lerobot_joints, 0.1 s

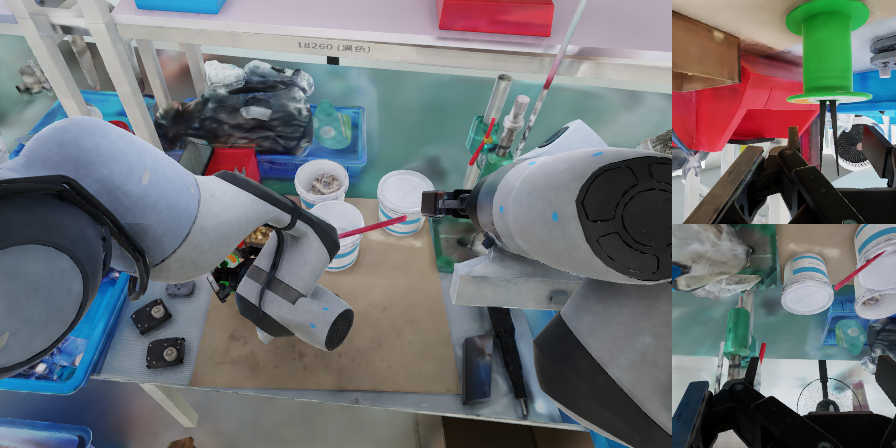R joints 41 -46 -21 -157 -56 144 60, 442 -182 385, 68 -1 -73, 1 100 0, 88. L joints -8 26 -23 -134 96 105 -156, 532 235 104, 60 71 -37, -76 65 0, 53. Camera 53 -11 811, 63 2 -77, 3 -100 0
{"right_j1.pos": 40.8, "right_j2.pos": -46.1, "right_j3.pos": -21.0, "right_j4.pos": -157.3, "right_j5.pos": -56.5, "right_j6.pos": 143.8, "right_j7.pos": 59.8, "right_grip.pos": 100, "left_j1.pos": -8.2, "left_j2.pos": 25.7, "left_j3.pos": -23.2, "left_j4.pos": -134.4, "left_j5.pos": 95.7, "left_j6.pos": 104.6, "left_j7.pos": -156.2, "left_grip.pos": 60}

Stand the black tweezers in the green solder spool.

{"right_j1.pos": 40.8, "right_j2.pos": -46.1, "right_j3.pos": -21.0, "right_j4.pos": -157.3, "right_j5.pos": -56.4, "right_j6.pos": 143.8, "right_j7.pos": 59.8, "right_grip.pos": 100, "left_j1.pos": -8.2, "left_j2.pos": 25.3, "left_j3.pos": -23.5, "left_j4.pos": -134.6, "left_j5.pos": 95.1, "left_j6.pos": 104.8, "left_j7.pos": -155.7, "left_grip.pos": 60}
